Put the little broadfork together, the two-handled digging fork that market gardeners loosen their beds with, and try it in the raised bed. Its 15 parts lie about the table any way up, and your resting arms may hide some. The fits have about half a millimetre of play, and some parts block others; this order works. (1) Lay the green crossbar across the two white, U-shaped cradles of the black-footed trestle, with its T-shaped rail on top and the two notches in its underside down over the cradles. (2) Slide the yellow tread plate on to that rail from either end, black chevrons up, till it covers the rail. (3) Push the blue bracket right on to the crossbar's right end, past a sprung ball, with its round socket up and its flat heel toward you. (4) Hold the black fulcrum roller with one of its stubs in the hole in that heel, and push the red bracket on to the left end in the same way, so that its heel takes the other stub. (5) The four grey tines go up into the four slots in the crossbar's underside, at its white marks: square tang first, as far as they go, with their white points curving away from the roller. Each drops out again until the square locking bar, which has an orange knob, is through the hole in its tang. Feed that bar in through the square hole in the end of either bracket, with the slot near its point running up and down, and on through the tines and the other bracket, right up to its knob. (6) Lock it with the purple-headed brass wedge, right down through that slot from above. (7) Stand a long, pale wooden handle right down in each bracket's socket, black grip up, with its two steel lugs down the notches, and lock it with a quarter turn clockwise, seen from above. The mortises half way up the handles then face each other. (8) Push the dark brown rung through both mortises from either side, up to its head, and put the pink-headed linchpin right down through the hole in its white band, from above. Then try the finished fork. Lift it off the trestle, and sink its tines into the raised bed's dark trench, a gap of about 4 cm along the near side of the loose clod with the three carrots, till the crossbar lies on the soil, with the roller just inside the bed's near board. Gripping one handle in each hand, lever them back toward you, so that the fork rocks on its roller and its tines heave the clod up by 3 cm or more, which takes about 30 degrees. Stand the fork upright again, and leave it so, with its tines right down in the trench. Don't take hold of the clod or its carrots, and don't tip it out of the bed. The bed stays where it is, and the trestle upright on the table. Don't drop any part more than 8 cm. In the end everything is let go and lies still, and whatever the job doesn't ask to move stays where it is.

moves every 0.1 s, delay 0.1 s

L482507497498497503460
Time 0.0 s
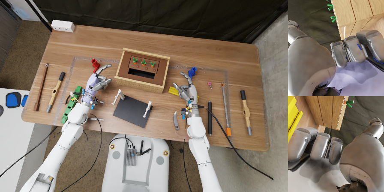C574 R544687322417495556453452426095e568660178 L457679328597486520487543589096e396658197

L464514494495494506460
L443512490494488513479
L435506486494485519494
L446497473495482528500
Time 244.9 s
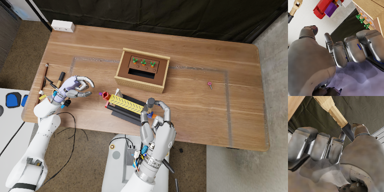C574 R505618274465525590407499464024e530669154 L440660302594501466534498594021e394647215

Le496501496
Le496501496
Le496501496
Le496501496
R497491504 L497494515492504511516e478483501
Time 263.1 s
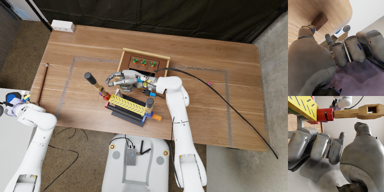C574 R462652305416485448545429446032e541646217 L340705293495600498400495501031e388653199

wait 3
L499509500
L498519500
L499526499
L499527498e525515496
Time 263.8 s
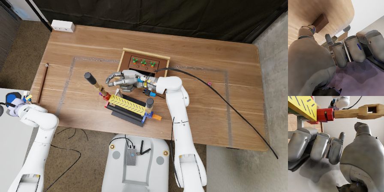C574 R462652305416485448545429446032e541646217 L340709293495600499400495501031e390655199

L499519498e524514497
L500513496
L497505498501499499494
L498504499501500499494
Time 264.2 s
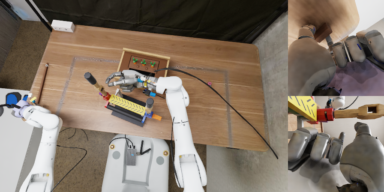C574 R462652305416485448545429446032e541646217 L339715293495600499400495501030e398658198

L500503499500500499472e510505499
L500502499500500500475e509504500
L501502499500499499487
L500502499500500499487
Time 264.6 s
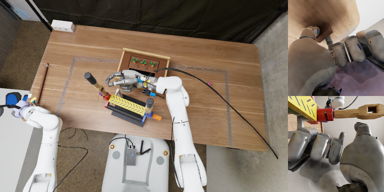C574 R462652305416485448545429446032e541646217 L339716293495600499400495501015e400660198

L500502499500500499487
L500495499
L500489499
L499476500
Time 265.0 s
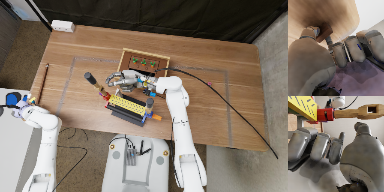C574 R462652305416485448545429446032e541646217 L339715292497600499400497501015e399659198

L499467502e498499500
L498476502e503501500
L500492501
hold
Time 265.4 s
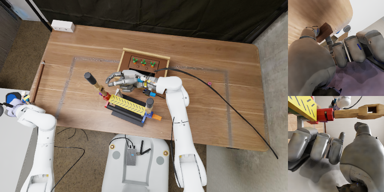C574 R462652305416485448545429446032e541646217 L339707292496600499400496501015e398659197

hold
hold
R504481508505502500500 L504492519497507500490
R508462515511504499500 L509486537494514499490
R512442520516506499500 L511474552492519498490
